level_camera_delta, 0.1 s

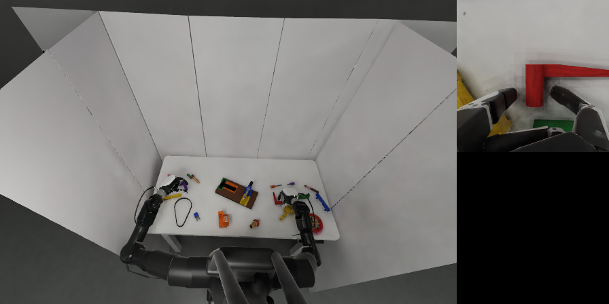R 363 1184 551, -25 96 -12, -11 10 99, 36, tips -9 121 178, -7 179 178, -9 119 108, -35 125 113, -59 129 105. L -247 1044 583, 71 70 5, 13 -20 97, 28, tips 8 124 180, 8 176 179, 12 121 112, 39 124 115, 64 129 106. Camera 1200, 1 77 64, 100 -1 0

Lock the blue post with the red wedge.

R499502500500500500506t500500500i500500500m500500500r500500500 L500500500500500500506t500500500i500500500
